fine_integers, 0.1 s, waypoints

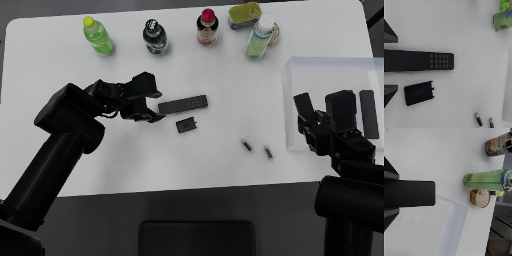R 472 -290 143, 62 12 -78, 28 -96 8, 38. L 528 111 66, 12 -61 -78, -98 -19 0, 56. Camera 304 1 853, 20 2 -98, 1 -100 -2
47161,-29010,14251,-29060,-4635,-10450,3765,52781,11091,6586,20290,-16680,7083,5609

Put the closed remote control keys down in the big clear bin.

49931,-35109,14244,-29820,-1534,-10724,1980,53661,10721,6623,20316,-16712,7072,5582
